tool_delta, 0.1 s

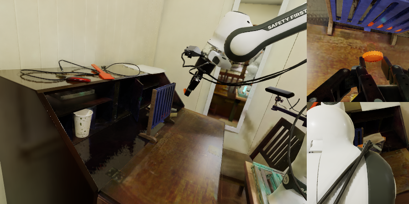R 189 171 719, -25 94 25, 31 -17 94, 30. Camera 430, 5 33 94, 99 -16 0

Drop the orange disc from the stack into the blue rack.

R535512497504510512470
